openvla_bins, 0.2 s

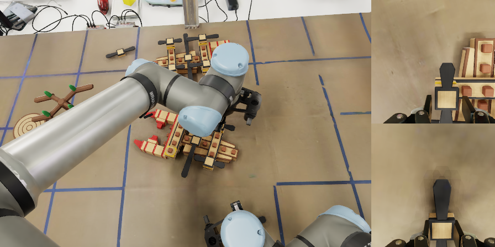R 175 300 692, 25 35 90, -32 -85 41, 31. L 109 -3 756, 6 42 91, -32 87 -38, 41. Camera 786, -7 -41 -91

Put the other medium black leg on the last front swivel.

120 112 109 128 131 134 0 99 103 137 128 126 118 120
